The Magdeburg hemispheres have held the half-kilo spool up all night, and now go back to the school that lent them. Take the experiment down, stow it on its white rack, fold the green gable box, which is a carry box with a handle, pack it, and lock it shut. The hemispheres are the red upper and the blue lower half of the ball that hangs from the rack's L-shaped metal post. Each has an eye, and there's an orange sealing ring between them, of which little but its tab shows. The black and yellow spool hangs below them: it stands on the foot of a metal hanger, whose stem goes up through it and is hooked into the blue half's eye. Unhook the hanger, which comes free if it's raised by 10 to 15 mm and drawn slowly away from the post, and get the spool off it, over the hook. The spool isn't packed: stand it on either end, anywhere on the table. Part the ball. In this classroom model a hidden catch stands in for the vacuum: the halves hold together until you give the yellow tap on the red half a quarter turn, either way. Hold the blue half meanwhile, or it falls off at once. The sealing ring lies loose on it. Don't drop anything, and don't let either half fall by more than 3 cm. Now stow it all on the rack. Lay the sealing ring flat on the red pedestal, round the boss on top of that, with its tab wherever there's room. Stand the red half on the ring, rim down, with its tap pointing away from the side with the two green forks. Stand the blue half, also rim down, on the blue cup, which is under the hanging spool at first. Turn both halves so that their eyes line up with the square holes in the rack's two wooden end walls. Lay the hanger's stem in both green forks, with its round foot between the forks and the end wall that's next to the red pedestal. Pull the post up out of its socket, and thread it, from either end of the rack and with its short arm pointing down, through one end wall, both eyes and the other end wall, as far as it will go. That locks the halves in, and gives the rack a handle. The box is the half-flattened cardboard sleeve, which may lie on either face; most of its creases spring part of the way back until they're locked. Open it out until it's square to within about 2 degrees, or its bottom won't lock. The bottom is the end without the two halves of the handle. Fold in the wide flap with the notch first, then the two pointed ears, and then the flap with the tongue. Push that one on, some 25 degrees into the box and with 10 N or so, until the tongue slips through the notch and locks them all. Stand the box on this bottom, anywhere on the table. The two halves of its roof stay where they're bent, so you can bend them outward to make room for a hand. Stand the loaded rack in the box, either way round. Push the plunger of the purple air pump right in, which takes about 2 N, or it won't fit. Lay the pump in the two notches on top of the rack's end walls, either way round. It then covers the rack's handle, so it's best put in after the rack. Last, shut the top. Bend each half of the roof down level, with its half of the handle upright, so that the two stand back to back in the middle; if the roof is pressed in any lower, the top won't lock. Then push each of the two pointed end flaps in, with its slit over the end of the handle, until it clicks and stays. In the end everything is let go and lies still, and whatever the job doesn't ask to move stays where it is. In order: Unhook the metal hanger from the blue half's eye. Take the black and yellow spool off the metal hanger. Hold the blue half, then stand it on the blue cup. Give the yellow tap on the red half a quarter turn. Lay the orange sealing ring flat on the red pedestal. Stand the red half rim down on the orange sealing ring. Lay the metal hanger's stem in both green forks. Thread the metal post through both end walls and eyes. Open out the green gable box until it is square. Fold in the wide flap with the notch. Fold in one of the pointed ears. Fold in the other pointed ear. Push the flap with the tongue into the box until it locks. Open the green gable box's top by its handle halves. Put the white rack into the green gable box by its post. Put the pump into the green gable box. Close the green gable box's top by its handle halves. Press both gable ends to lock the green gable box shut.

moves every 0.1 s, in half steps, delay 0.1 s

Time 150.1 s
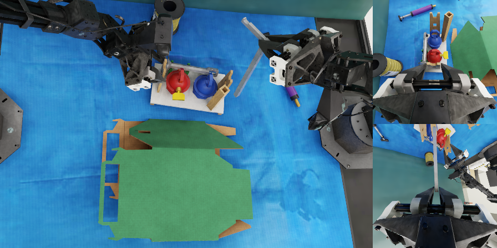C568 R564643341448567553419482444010 L524700349570572498495502400040

R527558511454526508491 L451506518
R528558509454528508491 L453506518
R528560509454528508491 L453506516
R528560509454530508491 L453504516
R526558509454532508491 L451506516
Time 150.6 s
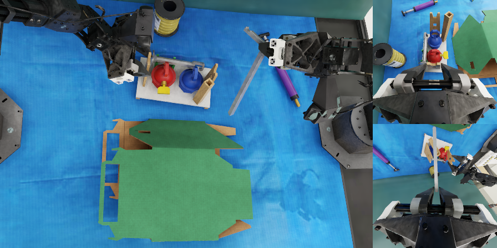C568 R568653344452578540412461471010 L515700352570572498495502400040

R526558507454534508491 L451506516
R526558505454536508491 L453506516
R526556505453538510491 L453508514
R526556505453538510491 L453508514
R526556507453542510491 L453508514
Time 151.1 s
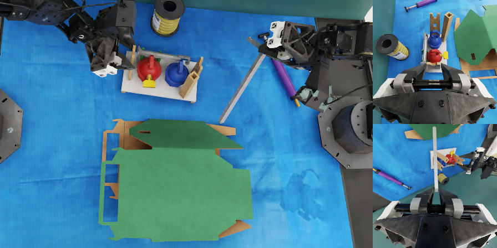C568 R572662347455585526413451510010 L505700356570572498496502400040

R526556505453544510491 L451508512
R526556503453544510491 L451508512
R526556503453546510491 L451508512
R524556503453548510491 L453508512
R524558503453548510491 L453508512
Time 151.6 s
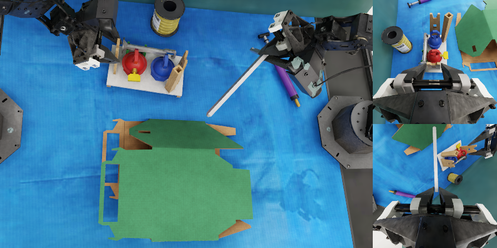C568 R577672351454588515428454552010 L496700359570572499496502400040

R524556503453550510491 L453510510
R524556503453552510491 L453508512
R522556503454552508491 L470506509
R524558503454554508491 L488504505
R522554503456554508491 L498506500
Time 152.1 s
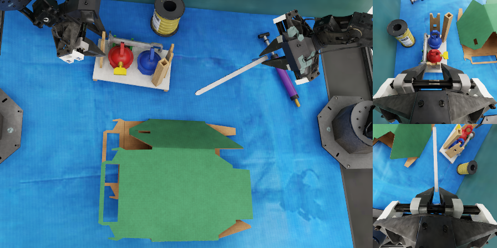C568 R581682354451587506457470585010 L489699361570572499496502400040

R522556503456554508491 L498506500
R518556503460552506491 L500506500
R514556501464548504491 L500506500
R508556498468540504491 L500506500
R504556498472534505491 L500506500
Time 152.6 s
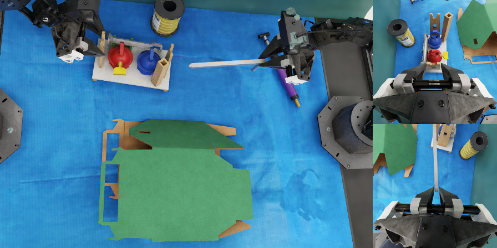C568 R583691356448585502491492599010 L489699361570572499496502400040

R494556494480524503491 L500506500
R487556489486514501491 L500506500
R479552489492506502491 L498506498
R473550489494504502491 L500504498
R485536489494504500491
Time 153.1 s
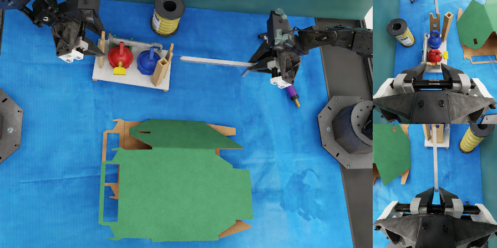C568 R578701358446584502501498600010 L489700361570572498496501400040

R496520490494504500491
R502508490
R502504490
R502506490
R504506490
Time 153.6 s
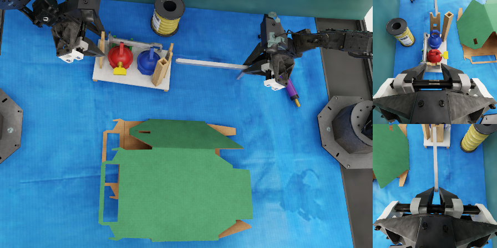C568 R578703358446584501502499600010 L489700361569572498496501400040

R504506490
R504506492
R504506492
R504506492
R502504494
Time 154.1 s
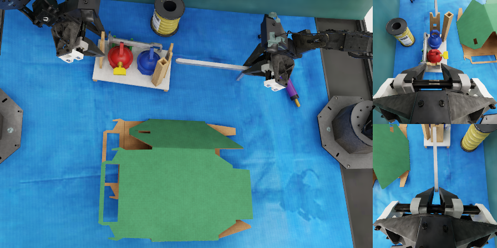C568 R578703357446584501503501600010 L489700361569572498496501400040

hold
hold
hold
R494498502502502500491
R488494503502506500491
R486490505500508502491
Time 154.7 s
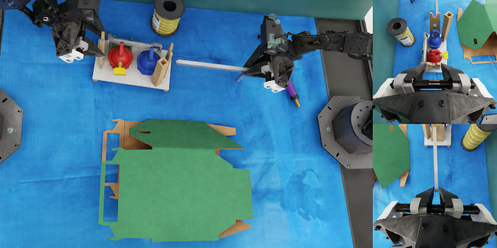C568 R578704356447584501504501600010 L489700361569572498496501400040

R486490507
R492492510
R498496508502502500491
R498498506
R498496506
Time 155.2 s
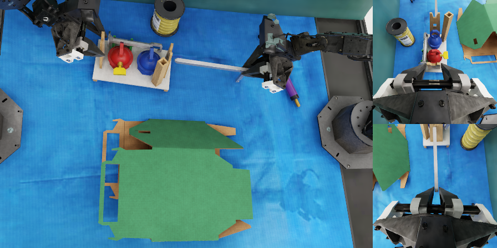C568 R577704356447585502506501600010 L489700361569572498496501400040

R496496504
R496496504
R496496504
R496496504
R496496504
R496496504
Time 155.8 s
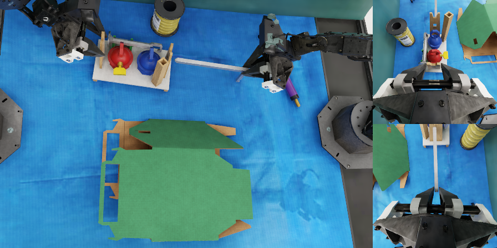C568 R578704357447585503506501600010 L489700361569572498496501400040

R496496504
hold
hold
hold
hold
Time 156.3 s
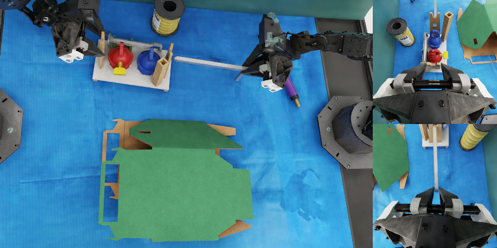C568 R577703357447584503506501600010 L489700361569572498496501400040

R496496500
R490490500498502500491
R494496500
R502502498500500498491
R504504496
R504504496 L500500502502500500490
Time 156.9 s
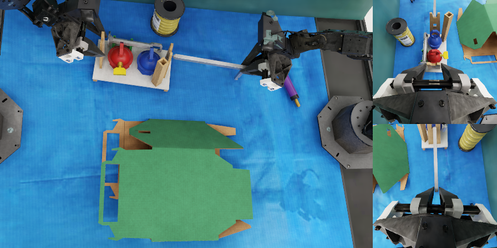C568 R576702357447585503508501600010 L489700361569572498496501400040

R504504496 L506498500
R502502496 L514496505504502498490
R504504496 L518494503
R504502496 L518494503
R504504496 L518494503
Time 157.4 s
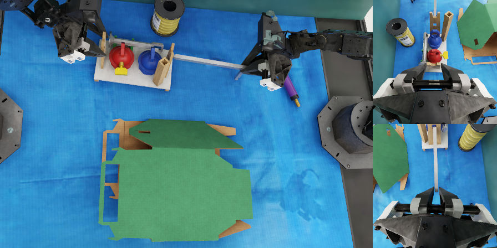C568 R576702357447585503508501600010 L490700361569572499496502400040

R502502498 L520494503
R502502498 L522492503
R502502498 L522492503
L532492502
L540492502
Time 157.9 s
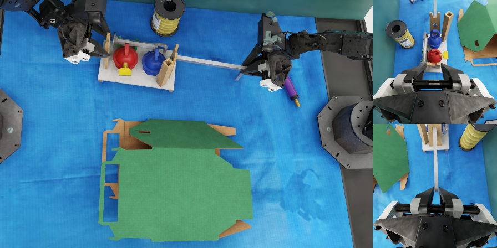C568 R576703357447585503508501600010 L493700361569572499496502400040

L548492500
L550492498
L550490500
L550492500
L550490500
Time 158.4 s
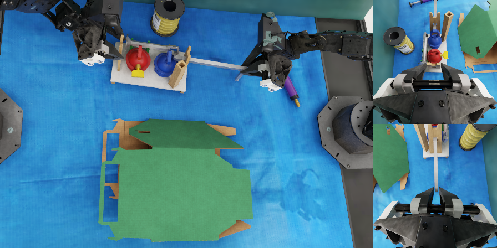C568 R576703357447585503508501600010 L502700361569572499496502400040

L550492500
L550490498
L550492498
L550490498
L550490498
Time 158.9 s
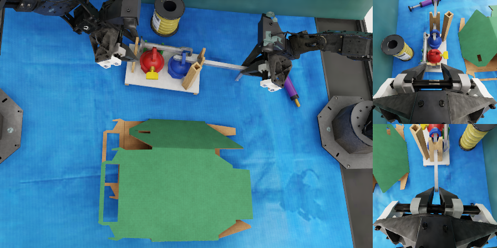C568 R576703357447585503508501600010 L510700361569572499496502400040

L550490498
L550490498
L550490498
L550488498502502496490
L550490496
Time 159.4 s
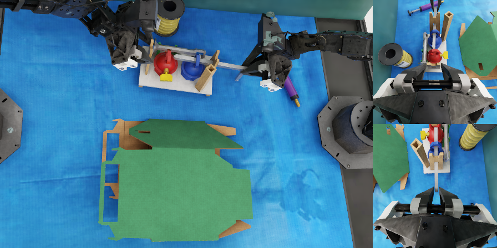C568 R576703357447585503508501600010 L519700360569572498496501400040

L546490496
L538490496
L534490496
L530492497
L528492495
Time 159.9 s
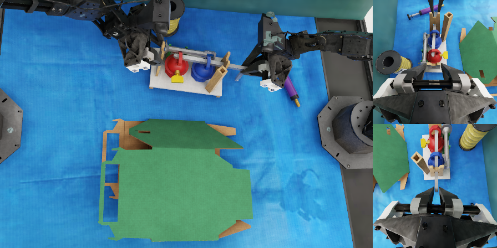C568 R576703357447585503508501600010 L525700360570572498497501400040

L528492497
L524492495
L514494497502504500490
L506498496
L504498496
